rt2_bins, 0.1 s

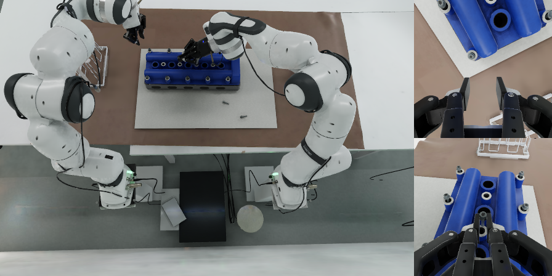R 511 103 141, -10 86 -50, 99 12 1, 12. L 574 289 193, 0 1 -100, -88 47 0, 37. Camera -181 -22 1149, 29 0 -96, 0 -100 0

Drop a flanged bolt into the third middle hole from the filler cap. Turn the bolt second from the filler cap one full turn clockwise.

0 128 128 128 128 128 128 255 128 128 128 128 128 128 147
